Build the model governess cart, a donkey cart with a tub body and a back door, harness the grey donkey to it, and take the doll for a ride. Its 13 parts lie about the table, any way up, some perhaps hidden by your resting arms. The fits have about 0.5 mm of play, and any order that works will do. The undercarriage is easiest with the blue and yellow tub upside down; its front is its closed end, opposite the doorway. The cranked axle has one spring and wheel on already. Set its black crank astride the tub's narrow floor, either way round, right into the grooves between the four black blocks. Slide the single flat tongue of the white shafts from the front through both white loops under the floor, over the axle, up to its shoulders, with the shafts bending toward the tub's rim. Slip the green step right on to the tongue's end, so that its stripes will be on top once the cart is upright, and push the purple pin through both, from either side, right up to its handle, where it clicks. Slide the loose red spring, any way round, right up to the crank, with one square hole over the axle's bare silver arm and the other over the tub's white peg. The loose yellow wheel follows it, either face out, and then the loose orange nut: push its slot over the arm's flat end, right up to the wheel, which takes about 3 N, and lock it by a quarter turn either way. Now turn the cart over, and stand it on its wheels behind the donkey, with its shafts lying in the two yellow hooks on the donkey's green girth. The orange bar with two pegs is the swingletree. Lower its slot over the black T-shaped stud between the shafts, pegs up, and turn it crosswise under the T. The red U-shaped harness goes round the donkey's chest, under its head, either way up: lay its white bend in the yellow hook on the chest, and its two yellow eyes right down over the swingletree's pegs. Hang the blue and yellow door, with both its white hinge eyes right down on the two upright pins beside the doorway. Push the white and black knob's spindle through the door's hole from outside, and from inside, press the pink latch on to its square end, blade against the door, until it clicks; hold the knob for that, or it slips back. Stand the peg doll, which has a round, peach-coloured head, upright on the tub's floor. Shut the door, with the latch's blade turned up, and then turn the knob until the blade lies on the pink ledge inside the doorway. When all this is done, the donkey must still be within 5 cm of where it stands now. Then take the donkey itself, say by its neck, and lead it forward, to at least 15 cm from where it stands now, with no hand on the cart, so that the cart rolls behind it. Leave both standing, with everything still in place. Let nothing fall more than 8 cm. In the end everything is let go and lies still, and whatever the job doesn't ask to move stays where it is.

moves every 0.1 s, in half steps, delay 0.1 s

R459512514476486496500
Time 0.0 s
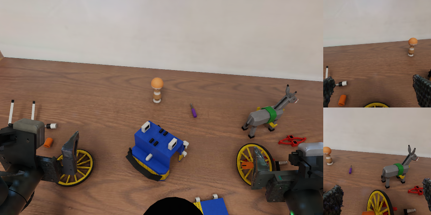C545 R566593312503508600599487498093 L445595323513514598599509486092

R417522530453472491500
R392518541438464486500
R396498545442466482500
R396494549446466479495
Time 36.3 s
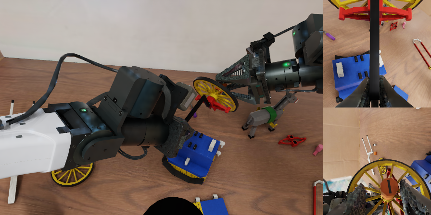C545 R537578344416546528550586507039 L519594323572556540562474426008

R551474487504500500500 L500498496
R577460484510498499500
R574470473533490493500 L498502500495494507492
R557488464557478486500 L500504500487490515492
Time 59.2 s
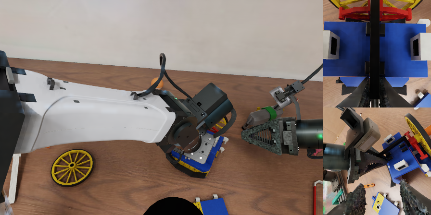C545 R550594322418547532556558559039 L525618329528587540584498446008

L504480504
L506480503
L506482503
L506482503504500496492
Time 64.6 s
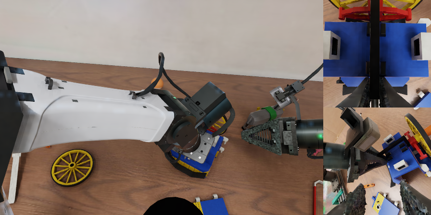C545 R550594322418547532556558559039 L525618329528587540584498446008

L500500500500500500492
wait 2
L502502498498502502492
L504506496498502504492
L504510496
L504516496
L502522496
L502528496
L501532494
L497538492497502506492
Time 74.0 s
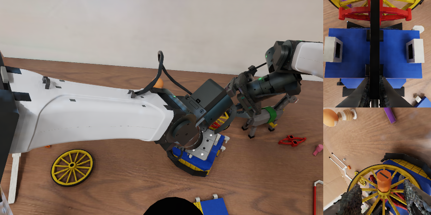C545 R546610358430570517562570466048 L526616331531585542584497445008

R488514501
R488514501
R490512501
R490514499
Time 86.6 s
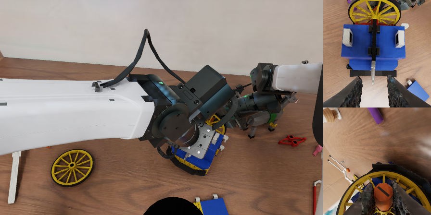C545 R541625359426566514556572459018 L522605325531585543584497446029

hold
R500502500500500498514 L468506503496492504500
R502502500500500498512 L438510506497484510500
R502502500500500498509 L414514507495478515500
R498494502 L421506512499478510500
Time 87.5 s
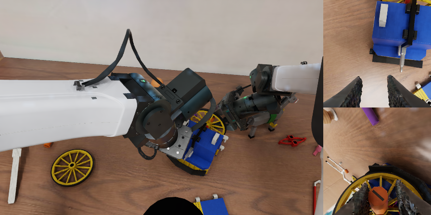C545 R541627358427567513557571459029 L506609326516589542590504457029

R504486502 L423500510499476508506
R512482501 L414502509497476510506
R518476502 L397506510497472514500
R515476509508500501500 L422502508501478510500
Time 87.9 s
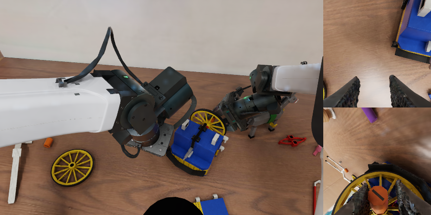C545 R541626357427567511557570457029 L495610327506591541594509467034

R531462511512500501500 L422502506499480510500
R545448508510500501500 L414504505497478510500
R557434508512500501500 L396506506495474513500
R544440520518500500500 L424502504497480510500
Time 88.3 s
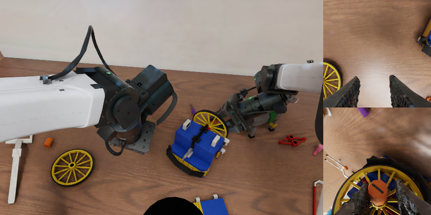C545 R545625354426567509556568453029 L483612329497592538596513477034

R524454522520498498500 L424502502497482510500
R510462517518498498500 L416504500495480511500
R506464516516498500500 L398508502491476513500
R506464516516498500500 L424504500495484511500
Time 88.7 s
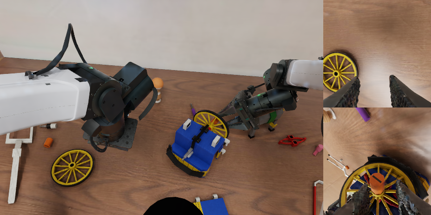C545 R549622355426567510556569454029 L471613330488593534598517488034

R506464516516498500500 L426504499493486511505
R506466516514500501500 L417506496491484511505
R503472514510500501500 L401510498489480513500
R503484506 L427508495491486511500
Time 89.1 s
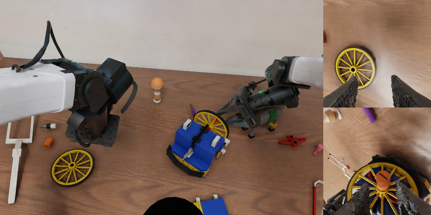C545 R549620356427567512557570458029 L462614331482594529598520496038

R500496502 L427508495491488511500
L417512496487486511500
L401514498485480512500
L427514495487488511500
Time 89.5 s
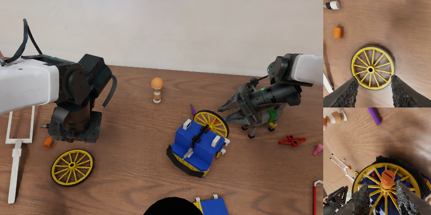C545 R550618357427566514557572460029 L450614332476594524597523505038

L431512497487488509500
L423510498485486510500
L405512499483480510500
L432502505489488507500
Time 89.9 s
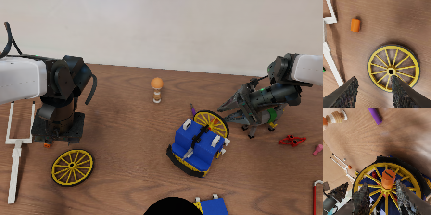C545 R549618357426566514557572460029 L436618331470595512595528514038

L433498509491490507500
L425498510488488505500
L412502509487482507500
L432502505489488507500
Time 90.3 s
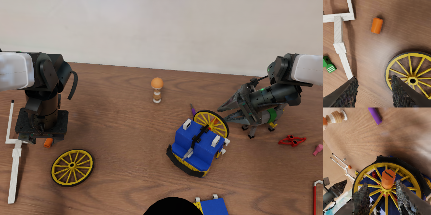C545 R549618357426566514557572460029 L425619332468595503593531521038

L442500506490490505500
L446498505492492505500
L446498505492490505500
L454498503492492503500
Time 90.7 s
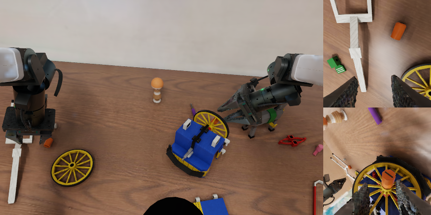C545 R549618357426566514557572460029 L417620333467594497591533525038

L460496502494494503500
L466496501494496503500
L470496501494496505500
L470496501494496505500
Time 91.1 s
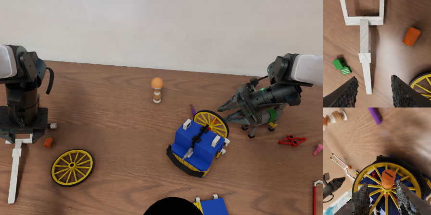C545 R549618357426566514557572460030 L412621334467594493590534528038

L470496499496494502500
L468496499496494502500
L476496500496496502500
L482496500
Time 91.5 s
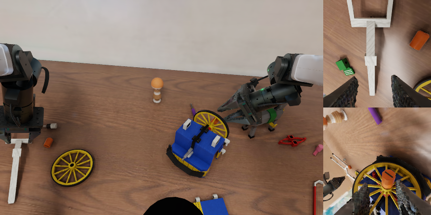C545 R549618357426566514557572460030 L409621334467594490589534530038

L486496499
L488496499
L488494499
L488494499
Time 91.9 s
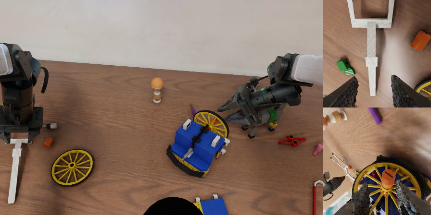C545 R549618357426566514557572460030 L408621334467594490589535529038

L488496499
L492498499
hold
hold
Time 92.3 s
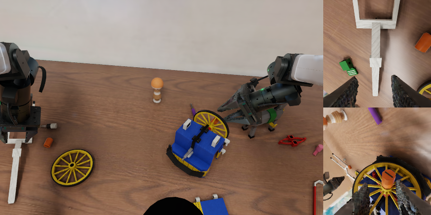C545 R549618357426566514557572460030 L407621334466593489589536530038

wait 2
L494520497
L487540493
L489540489
L494546477490500499500
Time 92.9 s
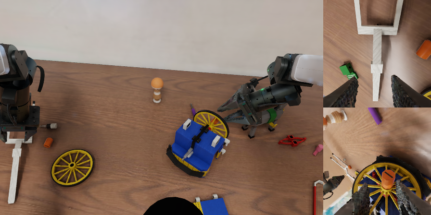C545 R549618357426566514557572460030 L405621336465593491588536531038

L494544480492502499500
L494542480494502499500
L494538479494500499500
L496534480
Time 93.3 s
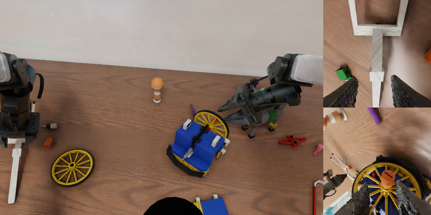C545 R549618357426566514557572460030 L403627335465593490588536530038

L496532482
L498532480
L498532480
L500532480
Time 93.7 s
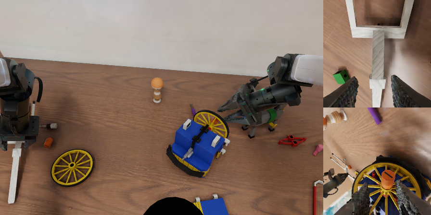C545 R549618357426566514557572460030 L402630334465593490588536530038

L500528480
L502522482
L504518481
L504516483
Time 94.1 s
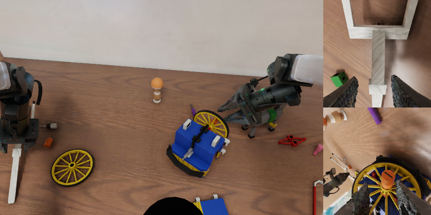C545 R549618357426566514557572460030 L401632334465593489588536530038

L504516483
L504514483
L504516483496500498468
L503512488496500498468
L501506494498500498487
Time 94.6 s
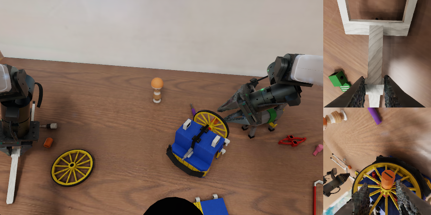C545 R549618357426566514557572460030 L402634333466593488588536529020

L503506494498500498488
L503506494498500498488
L503506494
L503506494
L503506494
L503506494
L503506494
L503506494
L503506494
L503506494
L503506494
R500452498500500500481 L503488494
R498404498500500500481 L503470494
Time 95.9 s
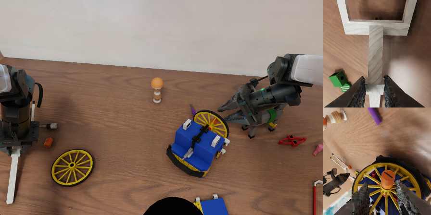C545 R549618357426566514557572460030 L401634333465593488588537529020

R489380491507494485481 L529456509506496495490
R480374482513486471489 L555444529515492490490
R474400462516480454500 L594442557527482485490
R467426453519474446500 L629440582538474480490
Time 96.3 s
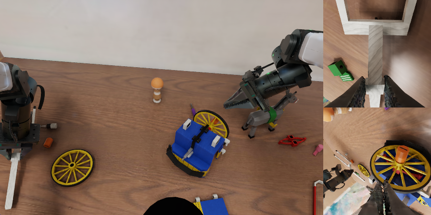C545 R548603354430571508562566457000 L405632329468593481589536528020

R468460437517470432500 L648444590540466474490
R471480427516470422500 L653448585537458470490
R474492420522472417500 L657452581531454469490
R480502418528478419500 L658460575523454466490
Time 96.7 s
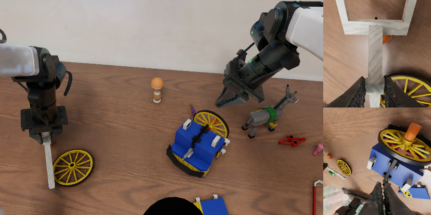C545 R540596347449586504582550473000 L423627338478597490588525540020

R491512429533484424500 L660468568513454465490
R497520432533488428500 L661468566509454465490
R509558451526496441500 L663464566507454465490
R517594468521500454500 L665462562503454466490
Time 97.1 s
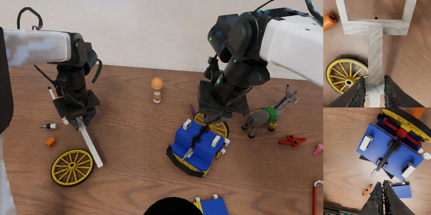C545 R530599333483598513598518495000 L449623350494600492580509559020

R526574479511504469500 L667460560497454466490
R530536483506506477500 L667462558493454467490
R520500498509504487500 L668462555489454467490
R512496497507504491500 L668462552485456467490
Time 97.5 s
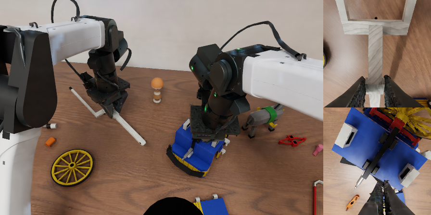C545 R532610330496599516600504496000 L472619360508599489568503573020

R510496495507502493500 L622468534489466475490
R510496495505502493500 L576476516496478482490
R508494495506502495500 L540476500499486488490
R506492497 L528474501503492492490
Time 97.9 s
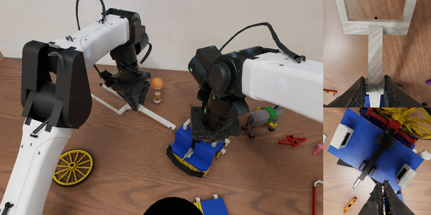C545 R533610330499598518600502495000 L487618365518597484557503582020

R502496498 L524478500503494492490
L522478500501496492490
L520478498501498494490
L516482502504500496490
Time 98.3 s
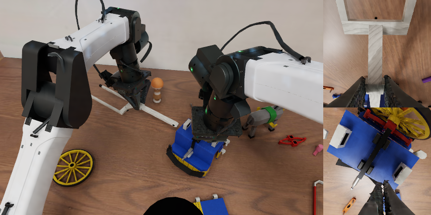C545 R533609329500598520600501495000 L488617365521597485554502584020

L512496497
L506498497
hold
hold
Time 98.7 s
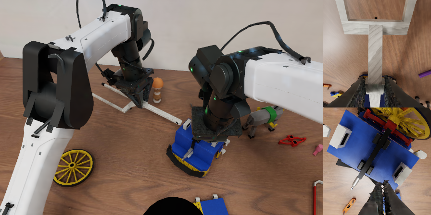C545 R533609329500598520600501495000 L490615365522597486554500584020

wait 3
R498510498500510500500
R494520497502522500500
R498526498500522498500
R504526502500516498500
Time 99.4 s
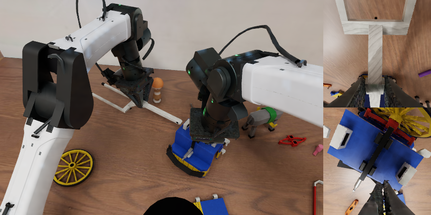C545 R532610329501598521600501490000 L490615365522597486554500584020

R509526507500510498500
R511528505498506496500
R510526503496504496500
R508526503496502496500
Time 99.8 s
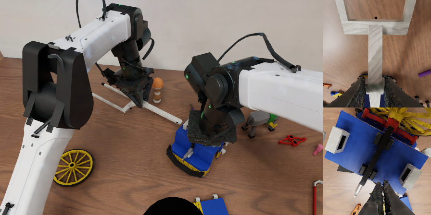C545 R532612329501597523599503486000 L490615365522597486554500584020

R508526503496502496500
R508528501493502495500
R508528497491502495500
R509530493489502495500
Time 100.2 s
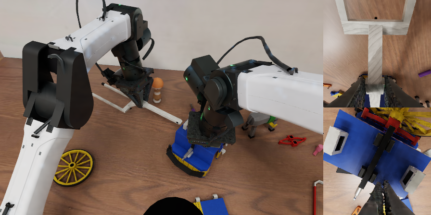C545 R532614330501597523599503486000 L490615365522597486554500584020

R509526493492502497500
R509526491492502497500
R507526491490500497500
R509528489490500497500
